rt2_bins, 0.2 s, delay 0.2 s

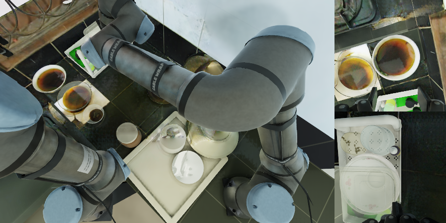R 655 248 194, 27 33 -91, -57 -70 -43, 2. L 523 581 290, 8 -4 -100, 86 51 5, 59. Camera 81 1 761, 37 -1 -93, -1 -100 0

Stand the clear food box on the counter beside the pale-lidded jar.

0 126 126 130 128 128 128 255 128 128 128 128 128 128 84
